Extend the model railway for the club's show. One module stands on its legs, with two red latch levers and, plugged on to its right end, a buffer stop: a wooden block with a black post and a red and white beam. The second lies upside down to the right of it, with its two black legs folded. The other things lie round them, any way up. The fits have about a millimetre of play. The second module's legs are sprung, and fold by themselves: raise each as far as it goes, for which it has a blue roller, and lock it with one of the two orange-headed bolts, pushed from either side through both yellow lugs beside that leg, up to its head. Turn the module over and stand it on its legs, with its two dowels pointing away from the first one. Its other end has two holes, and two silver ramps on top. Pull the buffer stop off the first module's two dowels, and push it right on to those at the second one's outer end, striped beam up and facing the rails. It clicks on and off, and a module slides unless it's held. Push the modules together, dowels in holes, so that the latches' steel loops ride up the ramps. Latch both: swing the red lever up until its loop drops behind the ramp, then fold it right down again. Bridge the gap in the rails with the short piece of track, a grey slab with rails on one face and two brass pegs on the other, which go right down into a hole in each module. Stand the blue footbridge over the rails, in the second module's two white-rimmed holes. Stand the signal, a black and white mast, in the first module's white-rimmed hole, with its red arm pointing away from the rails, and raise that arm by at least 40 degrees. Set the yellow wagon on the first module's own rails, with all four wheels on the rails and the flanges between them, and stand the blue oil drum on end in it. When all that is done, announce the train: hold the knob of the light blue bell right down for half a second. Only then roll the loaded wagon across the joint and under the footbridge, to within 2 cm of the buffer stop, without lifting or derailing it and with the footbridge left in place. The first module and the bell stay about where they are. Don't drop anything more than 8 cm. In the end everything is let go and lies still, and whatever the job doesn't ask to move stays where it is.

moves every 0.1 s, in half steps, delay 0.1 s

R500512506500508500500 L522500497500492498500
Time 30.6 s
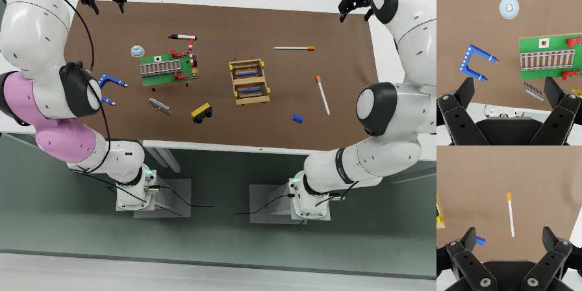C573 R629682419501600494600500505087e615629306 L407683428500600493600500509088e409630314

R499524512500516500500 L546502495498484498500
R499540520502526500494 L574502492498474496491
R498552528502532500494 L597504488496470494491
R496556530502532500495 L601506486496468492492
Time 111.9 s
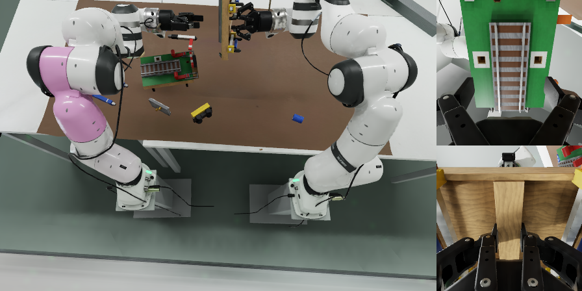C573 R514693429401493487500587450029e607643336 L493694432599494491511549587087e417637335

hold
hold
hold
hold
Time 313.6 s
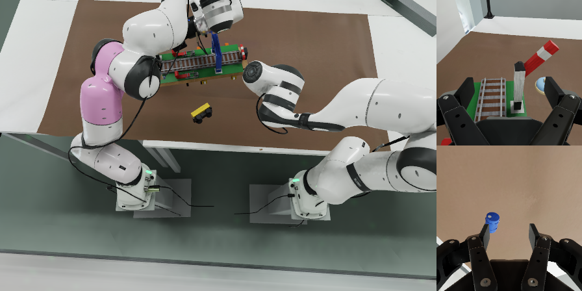C573 R577736366550585513517476596056e624627285 L446712425408538488488503599085e440652347

R550572495460530472506 L518502465491516442500
R550570495462530472505 L516502457491518442494
R548568495462530474500 L515504453491520444500
R538558498469526476500 L517508451491520444494
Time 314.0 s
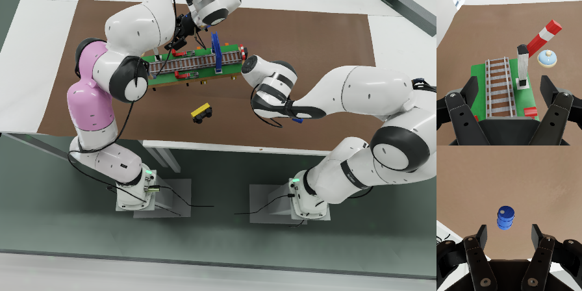C573 R585746362559580490529490595062e613627295 L451713423421560491497510599078e433644340

R530550502473520480500 L519510449491520446500
R516532507481514485500 L521512449491518446494
R506518508487508489500 L523512449493518446500
R501506510492504492500 L525512448493518446493
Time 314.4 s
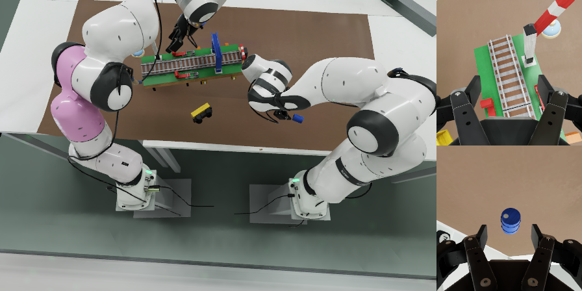C573 R590753361563574476538498593062e604628303 L455714418438578494510516598072e426636330

R500500508494502494500 L525512448493518446500
R500500506494502496500 L527512448491518448492
R500502506494502496500 L527512448491518448495
R500504506494502496500 L527512450491518448492
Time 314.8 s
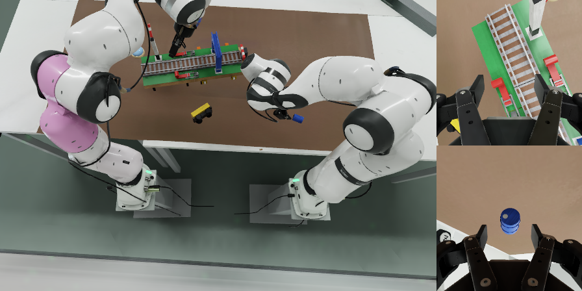C573 R590753361564573474538499592062e602629304 L460715413459591493524518595064e421632320

R498506506 L529512450491516446500
R498506504 L529512450491516446492
R498504502 L531512450491516448495
L533514450491516448491
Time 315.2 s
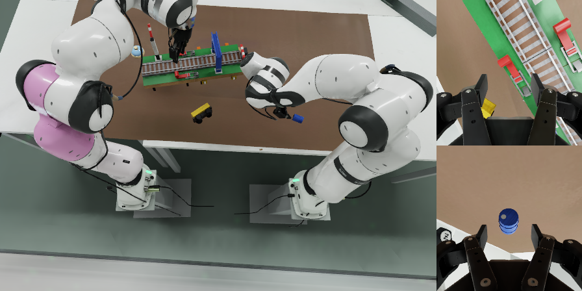C573 R591754362564571472539501592062e601630306 L466718406482598488539518590056e418630312

L537516450491518448495
L539518448491518448491
R500496498 L541520448491518450500
L545524445489518453488
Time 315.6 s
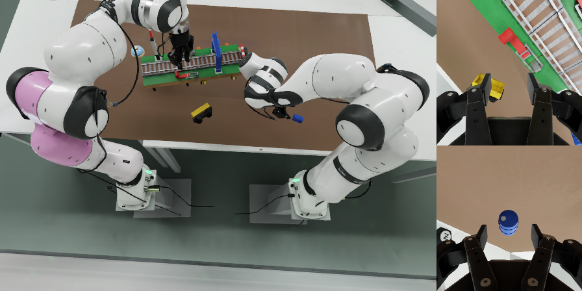C573 R590754362565570472539501592062e599630307 L471721400503598480553515583047e416629308

L549526443489520453492
L553534441487522455491
L557542441487522455500
L555552445488520461500
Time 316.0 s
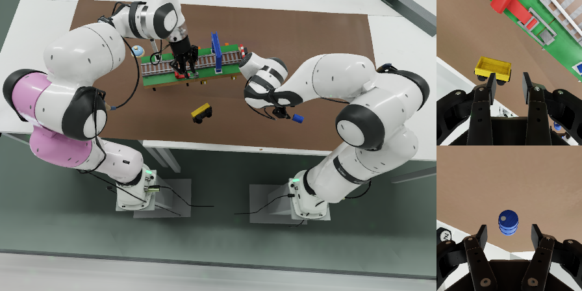C573 R590754362565570472539501592062e599630307 L478726391521593469567509573036e415629308

L555564451488518467500
L550566461488516473500
L544570471491512478500
L537568482495506482500
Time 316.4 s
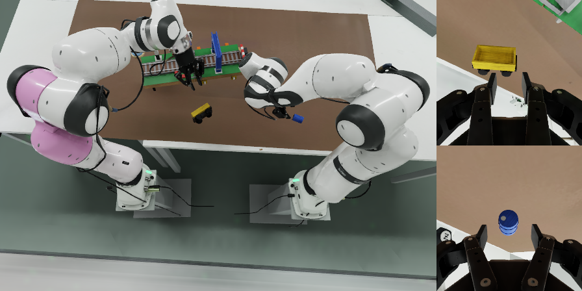C573 R590754362565571472539501592062e600630306 L485735382529586458578504563035e416629311

L531564490497502484500
R504500496 L526554493497500488500
R504502496 L522540497499498490500
R504502496 L518530501502496492500
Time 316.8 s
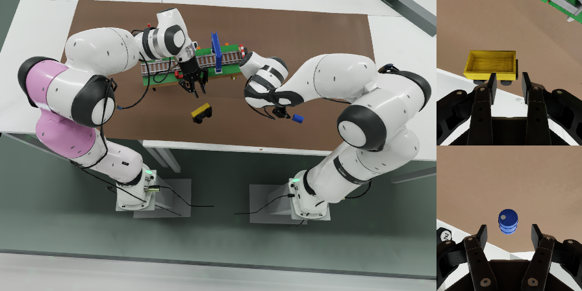C573 R590753362565571472539500592061e600630306 L488745379530583453582503557035e419631317

R504502498 L516524503502494492500
R502502498 L514520503504492492500
L514520503504492494500
L514520503504492494500
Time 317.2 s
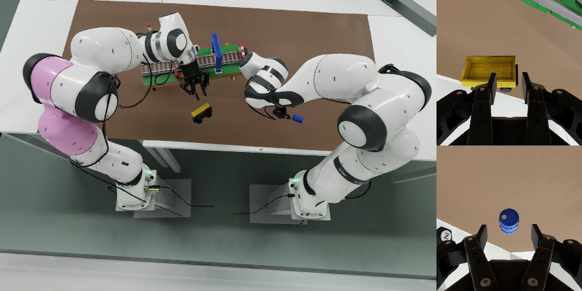C573 R590754362565571472539501592061e600630306 L489749378530582452583503556035e420632320

L514520503502492494500
L514520503502492494500
L514514505504490494500
L512508505504490494500
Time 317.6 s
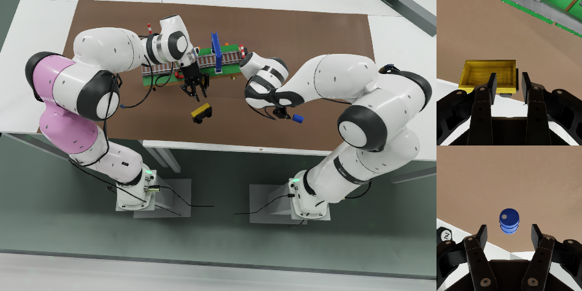C573 R590754362565571472539501592061e600630306 L489752378530582452583502556035e420632321

L512504505504490494500
L512500505504492494500
L512500505504492496500
L512500505504492496500
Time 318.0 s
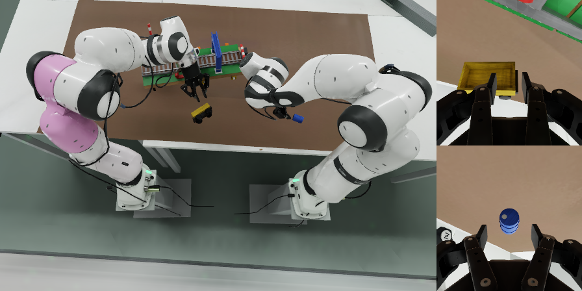C573 R590754362565571472539501592061e600630306 L489752378531582452583502556035e420632322

L508500502502492496500
L504500500502494498500
hold
L498496498
